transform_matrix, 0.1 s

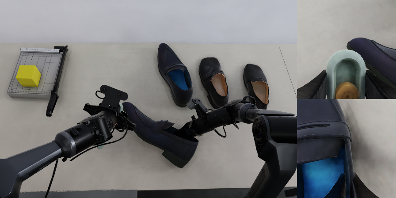R 273 -146 48, -11 79 -60, 42 -51 -75, 6. L 320 76 142, 57 -11 -81, -39 -91 -15, 42. Camera -11 3 859, 47 -5 -88, -4 -100 4
right matrix: 0.901 0.419 -0.113 0.273 0.336 -0.509 0.793 -0.146 0.275 -0.752 -0.599 0.048; gripper: 0.006
left matrix: 0.722 -0.389 0.572 0.320 -0.400 -0.909 -0.114 0.076 0.565 -0.147 -0.812 0.142; gripper: 0.042

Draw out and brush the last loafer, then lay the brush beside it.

right gripper: 0.000
left matrix: 0.739 -0.366 0.565 0.299 -0.335 -0.928 -0.163 0.106 0.584 -0.069 -0.809 0.143; gripper: 0.000
